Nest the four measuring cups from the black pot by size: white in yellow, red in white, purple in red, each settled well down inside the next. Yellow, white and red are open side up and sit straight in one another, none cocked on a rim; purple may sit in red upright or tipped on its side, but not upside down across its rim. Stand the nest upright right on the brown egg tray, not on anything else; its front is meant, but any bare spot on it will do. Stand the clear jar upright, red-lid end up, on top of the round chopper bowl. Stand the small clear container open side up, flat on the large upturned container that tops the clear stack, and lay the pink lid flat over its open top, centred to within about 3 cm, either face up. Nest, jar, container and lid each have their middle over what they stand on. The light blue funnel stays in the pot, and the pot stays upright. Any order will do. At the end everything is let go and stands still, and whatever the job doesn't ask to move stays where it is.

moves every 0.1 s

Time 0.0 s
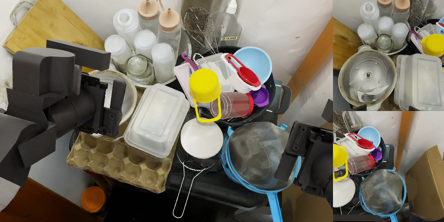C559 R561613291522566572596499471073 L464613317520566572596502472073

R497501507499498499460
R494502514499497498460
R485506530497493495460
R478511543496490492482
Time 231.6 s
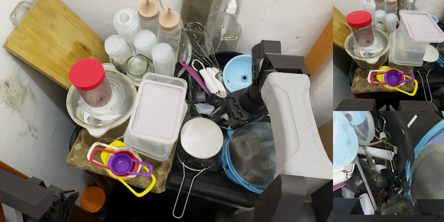C559 R535652334491598518534520408024 L454621278530550582594500466005

R498512495497503503500
R498511496498502503500
R499507497499502502500
R499507497499502502500
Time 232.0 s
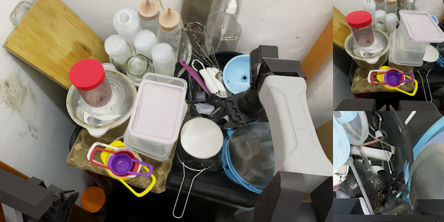C559 R535655333491598517534519408024 L454621278530550582594500466005

R499507497499502502500
R499507497499502502500
R499508497499502502500
R499507497499502502500
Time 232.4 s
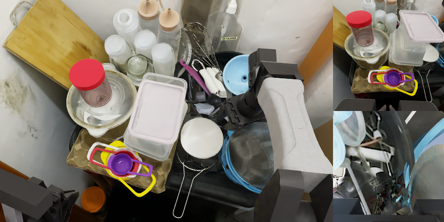C559 R535658333491598517534519408024 L454621278530550582594500466005

R499506497499502502500
R499503497499502502500
R499502497499502502500
R499501497499502502500
R499501497499502502500
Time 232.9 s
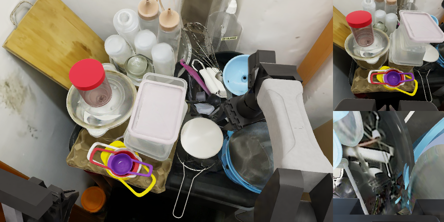C559 R535658333491598516533518408024 L454621278530550582594500466005

R499501497
R499500498
R500498498
R500497499
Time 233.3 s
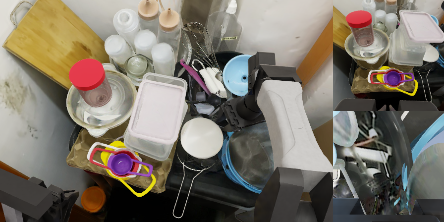C559 R534660333490598515532518407024 L454621278530550582594500466005

R500497499
R500496499
R500496499
R500496499
R500496499
R500496499
R500496499
R500496499
R500496499
R500497499
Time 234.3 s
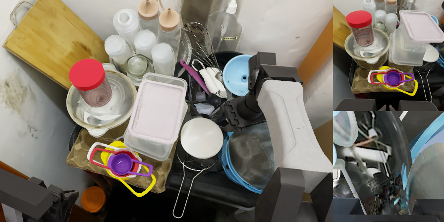C559 R534659333489598516531518407024 L454621278530550582594500466005

hold
hold
hold
hold
